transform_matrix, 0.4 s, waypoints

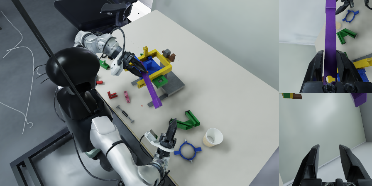R 227 -257 218, 73 37 57, -51 -26 82, 32. L 233 -59 312, 33 -83 -46, -44 30 -85, 21. Camera -35 -357 824, 34 40 -85, 76 -65 0
right matrix: -0.452 -0.508 0.733 0.227 0.892 -0.258 0.372 -0.257 0.001 0.822 0.570 0.218; gripper: 0.032
left matrix: -0.837 -0.438 0.327 0.233 -0.478 0.299 -0.826 -0.059 0.264 -0.848 -0.460 0.312; gripper: 0.021

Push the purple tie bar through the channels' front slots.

right matrix: -0.285 -0.808 0.516 0.180 0.851 0.035 0.524 -0.249 -0.442 0.589 0.677 0.272; gripper: 0.030
left matrix: -0.836 -0.438 0.330 0.232 -0.480 0.293 -0.827 -0.058 0.266 -0.850 -0.455 0.311; gripper: 0.000
